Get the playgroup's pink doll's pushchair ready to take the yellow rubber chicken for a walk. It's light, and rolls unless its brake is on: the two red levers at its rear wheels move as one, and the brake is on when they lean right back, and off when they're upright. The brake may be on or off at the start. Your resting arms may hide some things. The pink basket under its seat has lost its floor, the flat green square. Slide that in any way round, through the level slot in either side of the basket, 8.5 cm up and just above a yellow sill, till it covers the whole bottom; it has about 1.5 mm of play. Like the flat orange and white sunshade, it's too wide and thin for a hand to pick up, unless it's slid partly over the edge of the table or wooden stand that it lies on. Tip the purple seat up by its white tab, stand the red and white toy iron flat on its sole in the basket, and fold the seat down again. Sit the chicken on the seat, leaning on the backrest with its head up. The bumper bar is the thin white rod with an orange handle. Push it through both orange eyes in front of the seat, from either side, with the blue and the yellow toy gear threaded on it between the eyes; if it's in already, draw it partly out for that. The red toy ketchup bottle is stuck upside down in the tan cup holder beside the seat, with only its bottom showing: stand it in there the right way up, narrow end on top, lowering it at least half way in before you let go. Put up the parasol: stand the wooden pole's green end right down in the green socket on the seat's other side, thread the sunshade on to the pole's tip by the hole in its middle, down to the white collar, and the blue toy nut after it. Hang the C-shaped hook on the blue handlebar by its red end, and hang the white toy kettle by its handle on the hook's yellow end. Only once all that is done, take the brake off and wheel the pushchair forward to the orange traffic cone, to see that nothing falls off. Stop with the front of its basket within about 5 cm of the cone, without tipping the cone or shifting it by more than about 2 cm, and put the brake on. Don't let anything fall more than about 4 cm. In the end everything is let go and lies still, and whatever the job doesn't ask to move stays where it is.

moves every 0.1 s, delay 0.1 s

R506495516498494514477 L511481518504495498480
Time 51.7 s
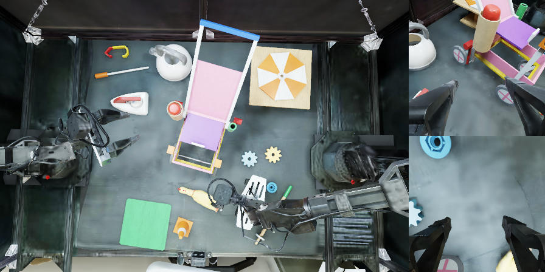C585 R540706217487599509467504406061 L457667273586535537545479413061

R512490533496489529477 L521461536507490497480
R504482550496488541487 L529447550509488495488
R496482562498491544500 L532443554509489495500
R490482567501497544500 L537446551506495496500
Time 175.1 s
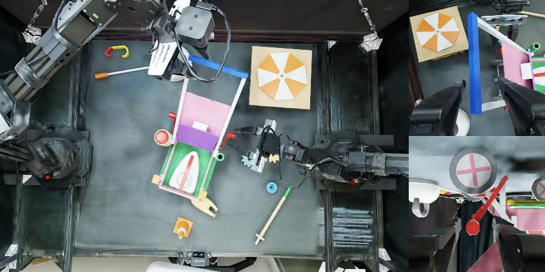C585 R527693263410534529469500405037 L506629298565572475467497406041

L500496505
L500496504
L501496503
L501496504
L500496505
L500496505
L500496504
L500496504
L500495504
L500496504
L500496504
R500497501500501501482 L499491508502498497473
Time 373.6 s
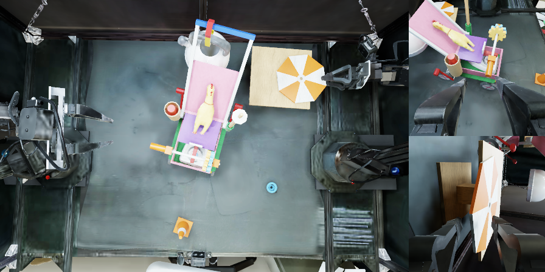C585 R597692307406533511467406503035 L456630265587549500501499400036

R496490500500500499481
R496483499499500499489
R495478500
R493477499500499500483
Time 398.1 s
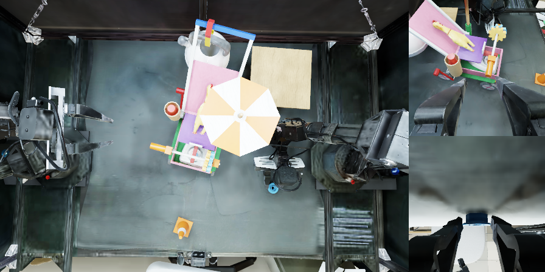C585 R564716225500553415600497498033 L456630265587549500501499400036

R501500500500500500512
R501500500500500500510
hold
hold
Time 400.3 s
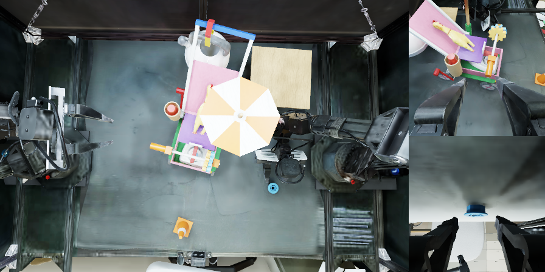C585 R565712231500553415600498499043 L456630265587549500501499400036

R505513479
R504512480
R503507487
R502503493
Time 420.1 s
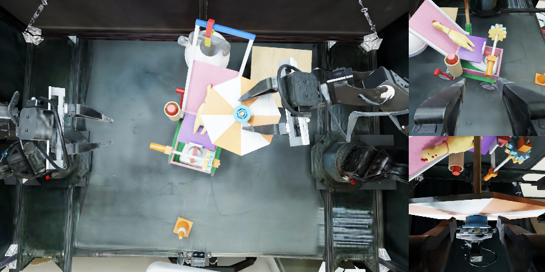C585 R525626270414549489512498401048 L456630265587549500501499400036

R500498501
R499498501
R500497500
R511489503 L513487522501503507500
R521481506502501501500 L525474544502506513500
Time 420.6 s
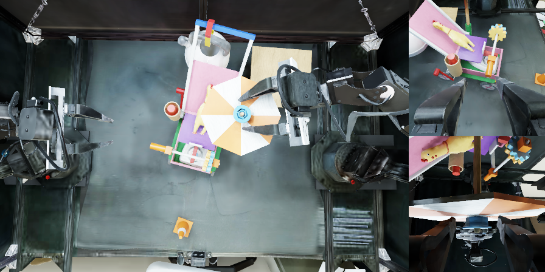C585 R525627269414549488512498401049 L457630265587550499499499400036

R529469520508505502500 L528469562494503515500
R530460533515508503500 L525470567486501514500
R536470545523514498489 L528468563488498509500
R542484553528520493489 L532465560494497505500
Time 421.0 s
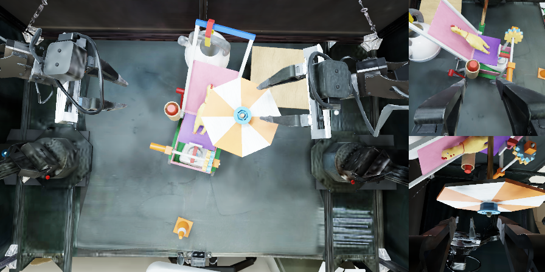C585 R534620276414551498507508401047 L467622286576564491497490401036

R542514543525523491493 L540468554500498501500
R540539533520525492500 L544472552504500499500
R524562518513520499500 L547482553507504496500
R511571508510514506500 L548490553508507494500
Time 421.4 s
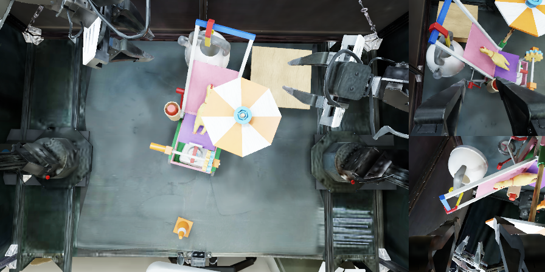C585 R548627289424555534482533407039 L483614306575566490498487401036

R498573503506509515500 L546504544509514490500
R492572499503505521500 L542513536510519487500
R492566500499504524500 L536517519507515489500
R496558504497505524500 L532516504503510492500
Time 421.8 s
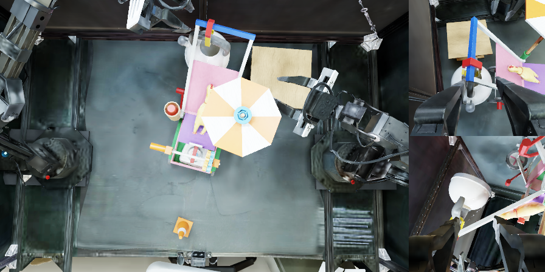C585 R548654290420539546465533412039 L500620321578560482480497402036

R498539503496502517500 L518504496502505495500
R495542498492496512500 L516497490502503496500
R493553496490491509500 L514495489503501497500
R487559492488487504500 L510493491502501497500
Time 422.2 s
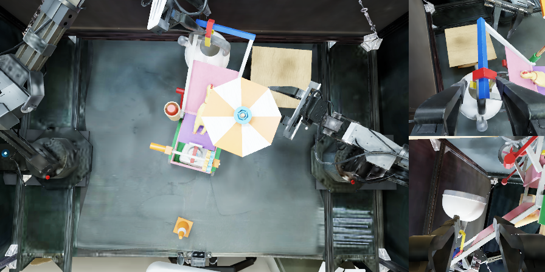C585 R546670289414524545458515411039 L507627322579557478475498403036

R482554488486485500500 L505492492
R477542490489488498500 L500490494
R474533495492491498500 L498488496
R472518503497495499500 L498488496503501498500
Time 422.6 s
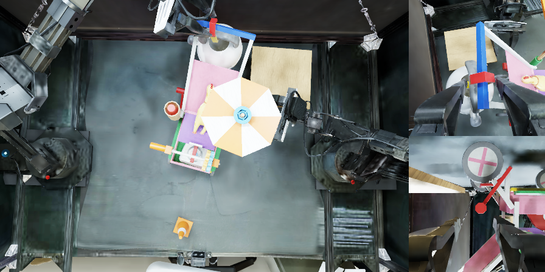C585 R540689284409530528471500404039 L510627321579557478475498403036

R473509506 L498487495503500498500
R482502506 L498487495502500498500
R490497504 L498488495
R495496504 L497487495502501498500
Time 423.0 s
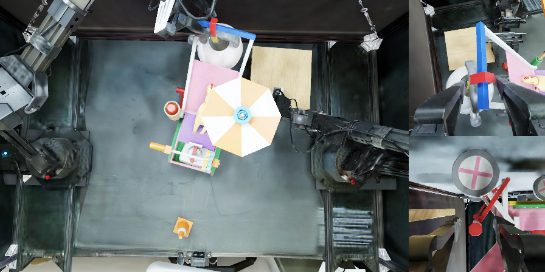C585 R534693285408532524474497404039 L510627321579557478475498403036

R497495504502500502500 L497488495
R497496504 L497487496
R498496503 L498487495502500498500
R498496503 L497487496
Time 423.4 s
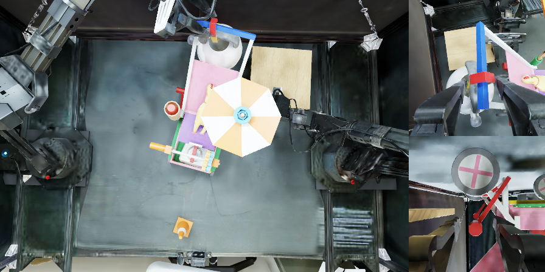C585 R533693285408532524474497404039 L510627321579557478475498403036

R498497504 L497488495
R498497504 L497487495502500498500
R498497504 L497488496502500498500
R498496504 L497488496
R498496504 L497487495
R499496503 L497487495
R499497503 L497487495
R499497503 L497488496
R499497503 L497488495
R498496503 L497489496
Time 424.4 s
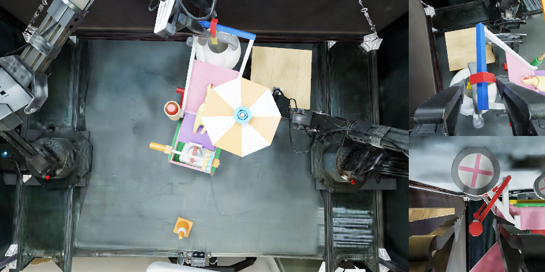C585 R533693285408531524474497403039 L510627321580557479475499403036

R499497503 L498493497
R499497503 L499497498
R499497503 L499499498
R499497503 L499499498
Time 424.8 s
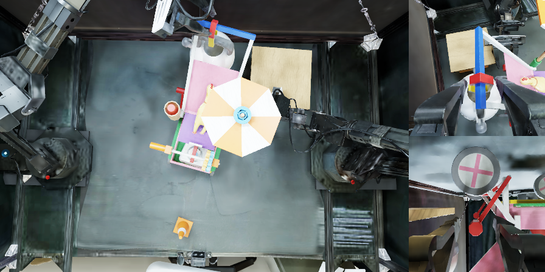C585 R533693285408531524474497403039 L509625321580556479475500403036

R499497503 L499498498
R499497503
R499497503 L500498498
R499497503 L500498499
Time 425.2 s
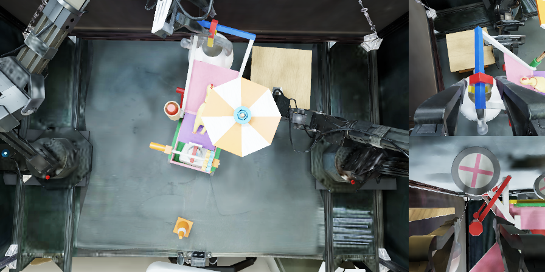C585 R533693285408531524474498403039 L509625320580556479475500403036

R499497503 L500498498
R499497503 L499498498
R499497503 L500498498
R499498502 L500498498
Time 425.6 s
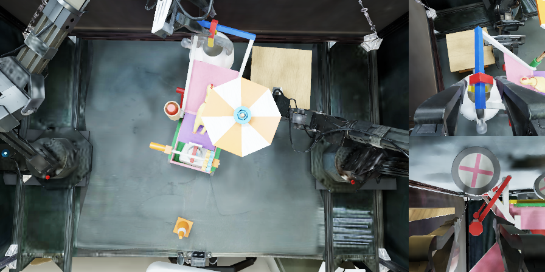C585 R533693285408531524474498403039 L509625320580556479475500403036

R499497503 L500498499
R499497503 L500499498500501500516
R499497503 L500498498500501500516
R499497503 L500499499500501500509
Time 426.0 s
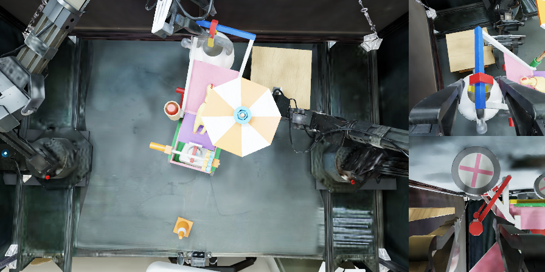C585 R533693285408531524474498403039 L509625320580556479475500403047

R499497503 L499498498
R499497503 L500497499
R499498503 L500498499
R515491503501502500500 L486488504501500499500
R530484502502504500500 L472477509502500499500
R530470521505511503500 L454487511504501495486
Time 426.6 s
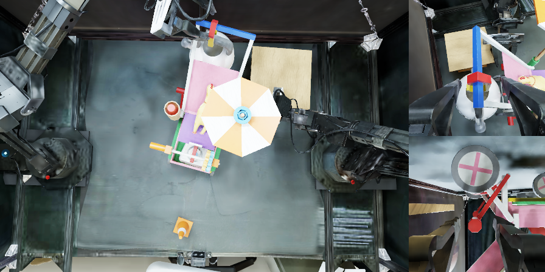C585 R535691285408531524474498403039 L508624320580557478474500403052

R522461540507517505500 L441502514507502492486
R514455552507521506500 L446531504499504489492
R510450559507523506500 L456552493490506487500
R509444562506525507500 L468569486480507482500
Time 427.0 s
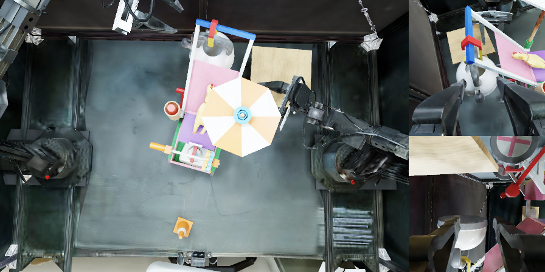C585 R541679297413524543456503410039 L490627321584549476469508405039

R510441562503526507500 L474573482474506476500
R509442553496521500500 L480572485477501473500
R506443544490516495500 L483574488481497473500
R511455533488512489500 L490575484488494480500
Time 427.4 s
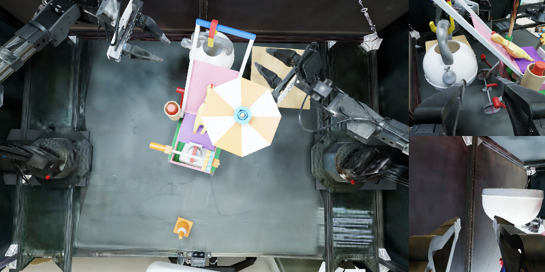C585 R543662315427523564435503424039 L480651315591517463462498407039

R509469518490505490500 L494550489492495489500
R511472512487502487500 L497550485494495493500
R508460500482496488500 L500552480497495495500
R506448492479492488500 L502560475497494498500
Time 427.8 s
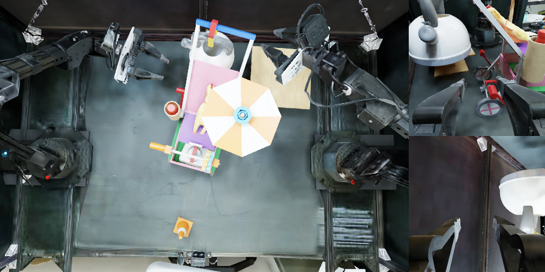C585 R546652321436544563431503428039 L477670311595501469469499405039

R494439478482482491500 L513545475497496500500
R483434469486474494500 L521533477497498501500
R465446474493470494500 L525518483
R453461483500468493500 L524510488498500500500
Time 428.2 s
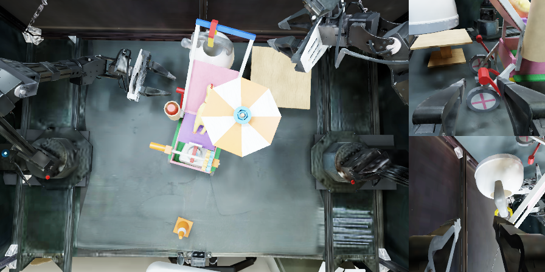C585 R543633314431563536450495414039 L482683304596501473473499404039

R455486494503477494500 L514505495
R460504499502487496500 L507503499
R472512503501495498500 L502501500
R480515505 L500499502500500498500
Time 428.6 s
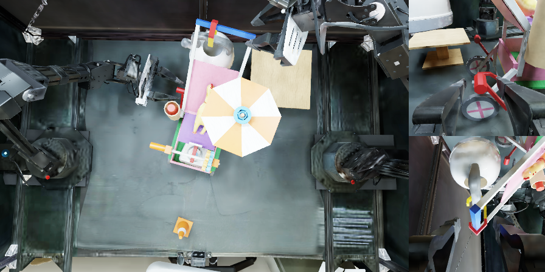C585 R529630312429568519472497404039 L487685301596501473473499404039

R489506503
R495501501
R500499500
R501497500
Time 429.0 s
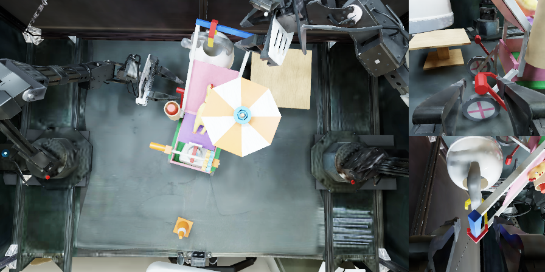C585 R525633313429568519472497404039 L487684301596500474474499404039

R501497500
R501497500 L500502500
R501497500
R501497500
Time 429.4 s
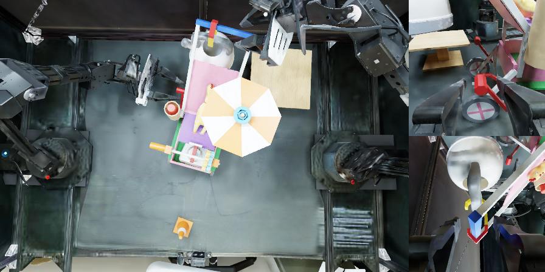C585 R525633313429568519472498404039 L487684301596499473473499404039

R501496499
R501496499
R501496500
R501497500
R501496500
R501496499
R501496500
R501496499
R501496499
R501496500
R501496500
R501496500
R501496500
R501496500
R501496499
R501496500
R501497500
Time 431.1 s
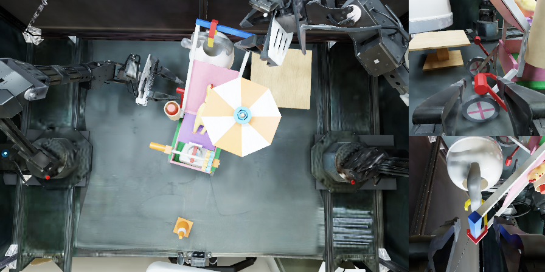C585 R525633313429568518473498404039 L487684301596499473473499404039

R501497500
R501496500
R501496500
R501497500
R501497500501501501475 L500500500500500500478
R501496500501501501475 L500500500500500500478
R501497500500500501486 L500500500500500500487
R502497499
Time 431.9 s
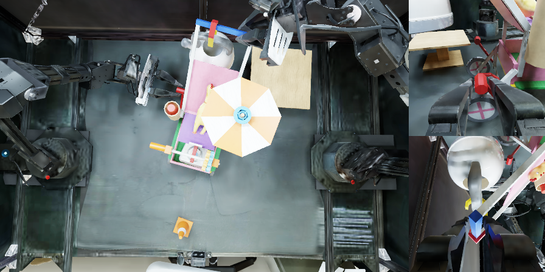C585 R525633313429568519473498404015 L487684301596499473473499404017

R501497500
R501498499
R501498499
R500500499 L498498492
R500502500500500499500 L496496484
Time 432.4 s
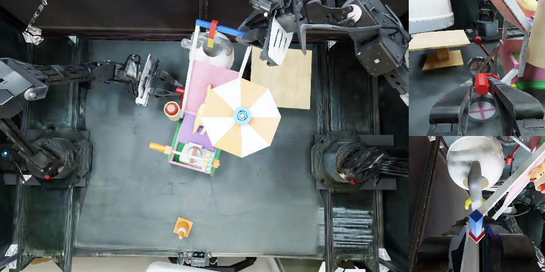C585 R525633313429568518473498404015 L487684301596499473473499404017

R501502500 L494494479499500501500
L494493475
L495495473
L495496472
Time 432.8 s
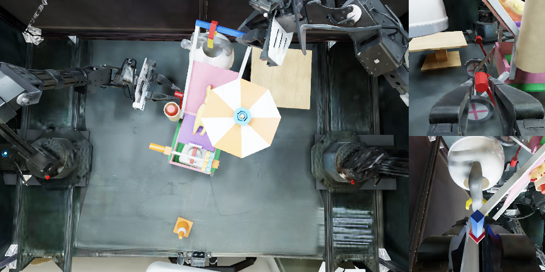C585 R525633313429568518473498404015 L485683297597499475475499403017

L495499473
L496500474
L497501481
L499501486
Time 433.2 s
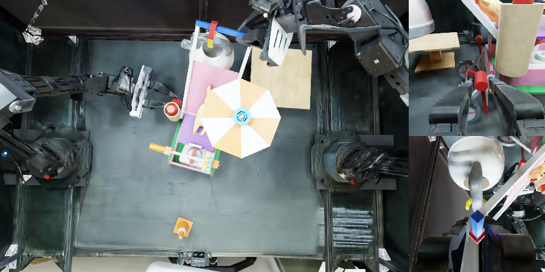C585 R525633313429568518473498404015 L483682292597499475475499403017

L500501491
L501500493
L500500493
L500500492
L500500493
L500500493
L500501493
L500501493
L500501493
L500501493
L500501493
L501500493
L501499494
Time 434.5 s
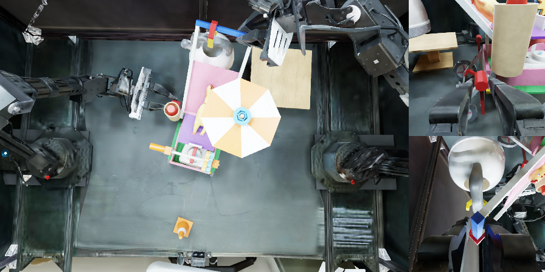C585 R525634313429568518473498404015 L483682291597500474474499403017

L500501496
L500500496
L500500496
L500500497
L500500497
L500500497
L500500497
L500501498
L500501497
L500501498
L500500498
L500501498
L500500497
L500500497
R500499497 L500499495
R498497492 L498499493500500499500
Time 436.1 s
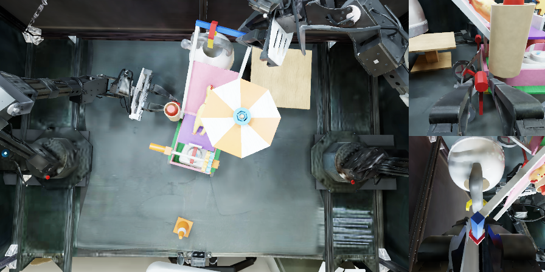C585 R525634313429568518473498404015 L483681290597500474474499403017

R496497486 L497499486
R495498482 L495499481
R493498476501499501500 L493500475
R492499472 L492500471
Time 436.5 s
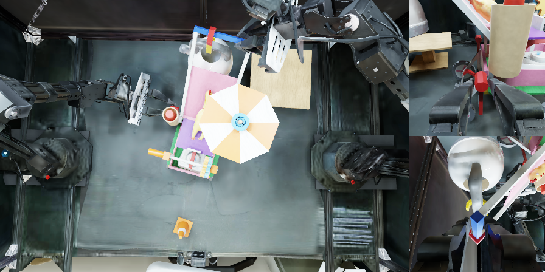C585 R524633309430569518473498404015 L482681286597500474474499403017

R490499468 L491501466
R489500465 L490501463500500500500
R489501463 L489501460
R488501461 L489501460
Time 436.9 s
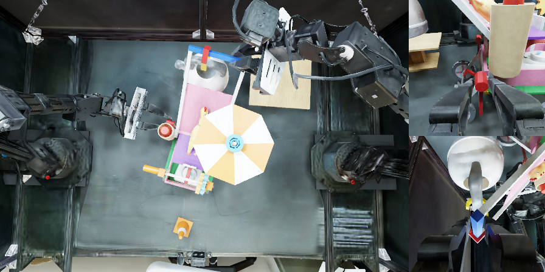C585 R521633298429568518473497404015 L479681275597500474474499403017

R488501462 L489501460
R489502462501498500500 L489501461499500501500
R490501466 L490502464
R491500469 L490502467
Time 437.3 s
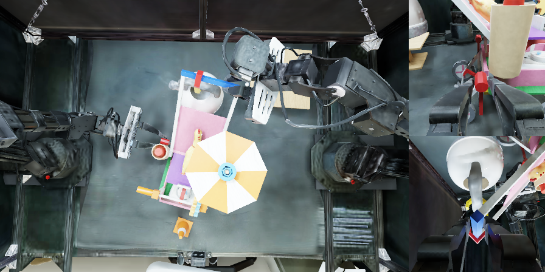C585 R517633284429568518473497404015 L475681261597500474474499403017

R493501475 L492502473
R494501478 L492502477
R495501485 L494503484
R497502491 L496503489
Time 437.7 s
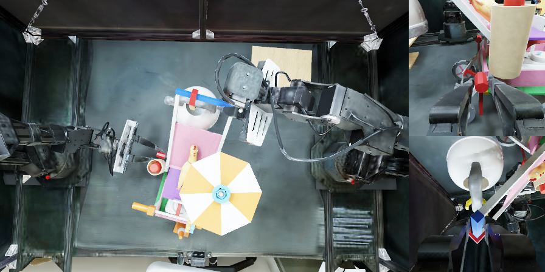C585 R515633275429568517474497403015 L473681252597500475475499403017

R498501496 L497503495
R499501499 L498502498
R499502500 L500502501
R499503502 L500501501
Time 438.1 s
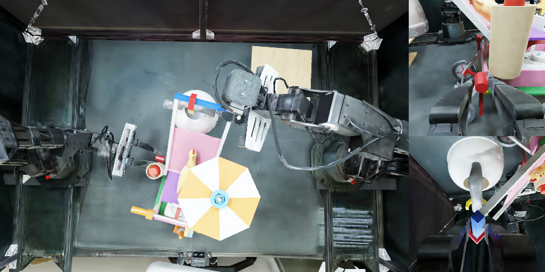C585 R514633274429568517474498403015 L472681250597500475475499403017

R498501502 L500501501
R499502502
R499502501 L500502501
R499502501 L500502502
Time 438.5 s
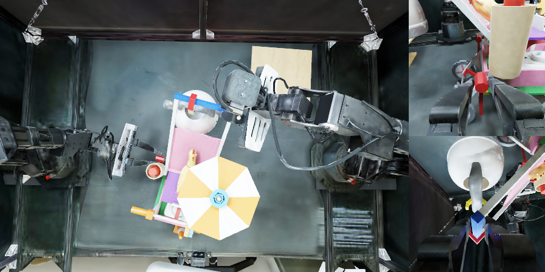C585 R514633273429568517474498403015 L472681250597501475475499403017

R498503501 L500502502
R499502502 L500502501
R499502502 L500501502
R499502502
R499502501 L500501502
R499502502 L500501501
R499502502 L500502502
R499501502 L500501501
R499502502 L500501502
R499502501 L500501502
R499502502 L500501501
R499502502 L501501501
R499502501 L501501501
R499502501 L500502502
R499502501 L501502502
R499502502 L501501501
R499502501 L501502501
R500502502 L500502502
R499502502 L500502502
R499502501 L501501502
R499502502 L501502501
R499502501 L503503509500500499500
R499502501 L504504518
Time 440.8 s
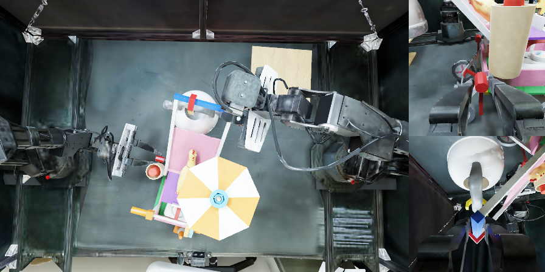C585 R514633273429568517474498403015 L472681250597501474474499403017

R499502501 L506506524
R499502501 L508508527
R499502500 L507510527
R499503500 L508509526
